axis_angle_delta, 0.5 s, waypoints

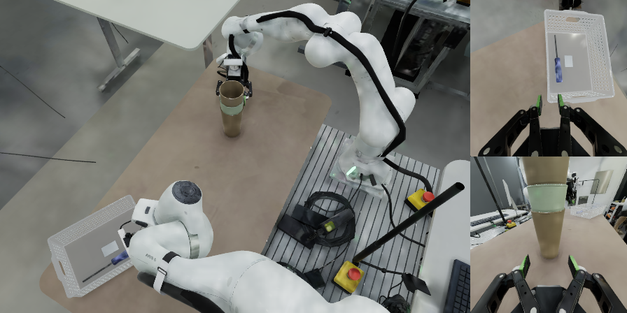R 551 -309 69, -40 89 -22, 91 41 -1, 83. L 495 321 112, 32 30 -90, 87 -48 15, 39. Camera 155 420 1056, 24 -45 -86, -88 -47 0

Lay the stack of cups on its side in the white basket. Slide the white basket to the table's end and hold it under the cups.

right position: -0.2 0.7 -0.5; rotation: 0.92 0.08 0.37 2.7; gripper: 8.3
left position: 0.0 0.0 0.0; rotation: 0.68 -0.62 0.38 0.1; gripper: 3.9
